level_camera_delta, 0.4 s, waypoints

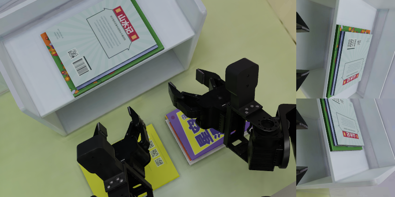R 76 784 205, -55 53 64, 83 30 47, 64. L -62 786 126, -19 53 82, 87 -30 40, 65. Camera 1086, 0 98 21, 100 0 0

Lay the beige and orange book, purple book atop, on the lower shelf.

R596628501498502499499 L585627496499508497499
